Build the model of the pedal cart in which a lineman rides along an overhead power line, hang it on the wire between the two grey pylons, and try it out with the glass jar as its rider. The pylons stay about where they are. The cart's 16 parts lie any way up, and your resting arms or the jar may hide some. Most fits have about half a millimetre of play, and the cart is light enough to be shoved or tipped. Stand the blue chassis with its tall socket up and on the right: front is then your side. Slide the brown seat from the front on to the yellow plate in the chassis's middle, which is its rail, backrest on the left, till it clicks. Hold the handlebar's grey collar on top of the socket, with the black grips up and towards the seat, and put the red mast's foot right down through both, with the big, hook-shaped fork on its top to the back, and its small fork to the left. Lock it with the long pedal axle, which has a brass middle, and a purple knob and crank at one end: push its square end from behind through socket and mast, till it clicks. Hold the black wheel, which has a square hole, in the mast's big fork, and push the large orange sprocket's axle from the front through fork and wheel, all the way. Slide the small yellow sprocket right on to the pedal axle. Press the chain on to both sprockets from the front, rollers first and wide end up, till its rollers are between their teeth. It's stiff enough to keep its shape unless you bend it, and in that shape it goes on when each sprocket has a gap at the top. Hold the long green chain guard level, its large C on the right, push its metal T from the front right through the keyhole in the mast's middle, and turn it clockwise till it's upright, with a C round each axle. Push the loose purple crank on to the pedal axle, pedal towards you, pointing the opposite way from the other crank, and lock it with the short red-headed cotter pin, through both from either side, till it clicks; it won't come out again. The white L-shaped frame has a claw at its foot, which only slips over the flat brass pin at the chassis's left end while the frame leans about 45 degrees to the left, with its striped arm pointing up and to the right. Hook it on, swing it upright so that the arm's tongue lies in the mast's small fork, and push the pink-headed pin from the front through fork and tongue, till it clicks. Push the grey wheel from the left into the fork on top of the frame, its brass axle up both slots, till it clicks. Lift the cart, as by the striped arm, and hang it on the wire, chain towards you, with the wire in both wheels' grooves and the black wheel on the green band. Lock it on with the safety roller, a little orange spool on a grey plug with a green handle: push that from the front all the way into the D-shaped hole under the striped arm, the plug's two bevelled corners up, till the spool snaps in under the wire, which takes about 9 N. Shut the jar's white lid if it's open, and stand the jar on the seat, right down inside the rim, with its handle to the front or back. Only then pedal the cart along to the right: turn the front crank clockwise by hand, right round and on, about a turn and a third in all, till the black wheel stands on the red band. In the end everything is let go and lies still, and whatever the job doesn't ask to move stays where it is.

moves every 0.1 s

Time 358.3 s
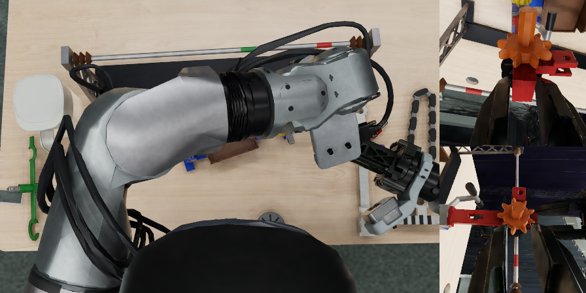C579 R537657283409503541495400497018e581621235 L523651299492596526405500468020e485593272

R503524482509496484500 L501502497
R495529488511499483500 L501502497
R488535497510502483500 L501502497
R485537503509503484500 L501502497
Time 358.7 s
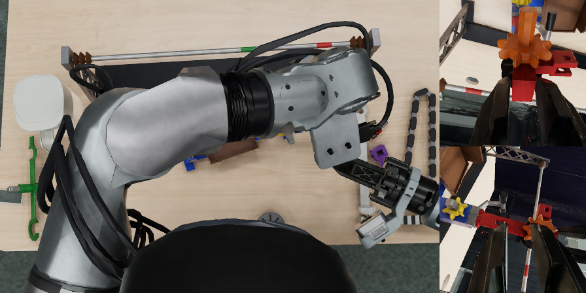C579 R534667280410515542477404485018e580623232 L523651299492596526405500468020e485593272

R488529503506502488500 L501502497
R492529505504502488500 L501502497
R493529507503502488500 L501502497
R493529507502502489500 L501502497
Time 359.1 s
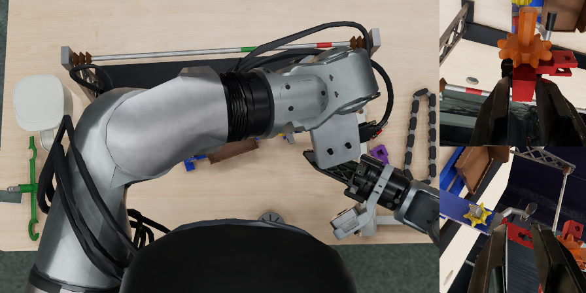C579 R530676284414523546465408481018e576629233 L523651299492596526405500468020e485593272

R496525505501502490500 L501502496
R497521503500501492500 L501502496
R498517502499500493500 L501502497
R498514501499499494500 L501502497
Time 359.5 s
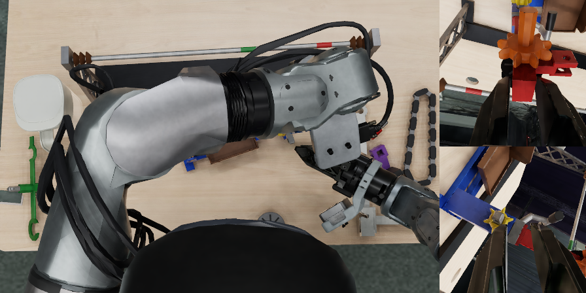C579 R529681286417529549458411481018e573632235 L523651299492596526405500468020e485593272

R498513500499499495500 L501502497
R498512500499499496500 L501502497
R499509499500499497500 L501502497
R500508499500499496500 L501502497
